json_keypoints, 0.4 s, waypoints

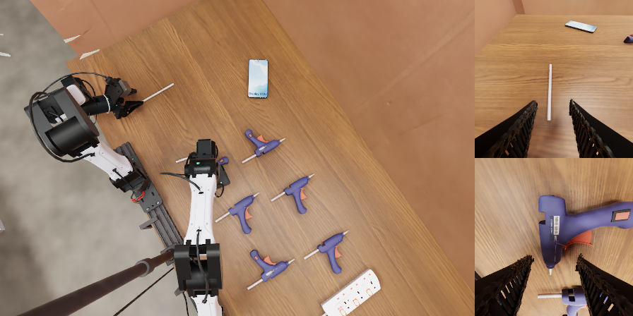R 206 120 31, -1 -2 -100, 99 -11 -1, 62. L 136 516 66, 84 0 -55, 2 -100 2, 45. Camera 218 -18 999, 11 17 -98, 85 -52 1
{"right": {"points": [207.2, 123.0, 151.3, 165.5, 125.0, 31.6, 246.5, 115.7, 31.0]}, "left": {"points": [35.6, 516.0, 131.5, 136.4, 484.0, 66.1, 135.3, 548.9, 64.9]}}

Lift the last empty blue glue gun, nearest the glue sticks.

{"right": {"points": [207.2, 123.7, 124.1, 166.2, 127.2, 4.1, 247.7, 114.6, 4.3]}, "left": {"points": [35.6, 516.0, 131.5, 136.3, 484.6, 66.0, 135.2, 548.5, 64.8]}}
